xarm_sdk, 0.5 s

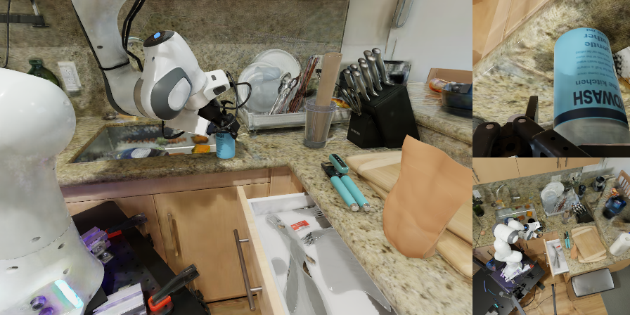R 498 90 237, 58 12 -80, -20 98 0, 88. Camera 39 -431 515, 62 63 -46, 71 -70 -1
arm.set_servo_cartesian([497.6, 90.4, 237.3, -179.9, 36.5, -168.4])
arm.set_gripper_position(845)

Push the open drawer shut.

arm.set_servo_cartesian([496.5, 90.9, 239.1, -180.1, 36.5, -168.5])
arm.set_gripper_position(849)
